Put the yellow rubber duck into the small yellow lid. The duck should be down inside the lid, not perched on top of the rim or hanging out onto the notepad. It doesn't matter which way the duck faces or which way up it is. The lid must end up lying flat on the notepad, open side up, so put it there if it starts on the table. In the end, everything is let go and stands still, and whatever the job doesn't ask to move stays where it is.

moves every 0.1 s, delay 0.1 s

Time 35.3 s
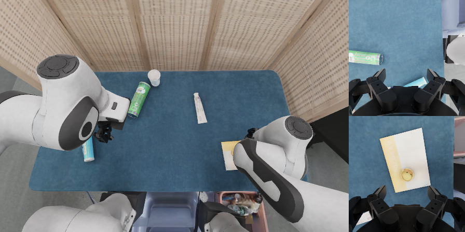C569 R580684274500600499484499401085e558547187 L446642288497600496482496402085e428555174

done
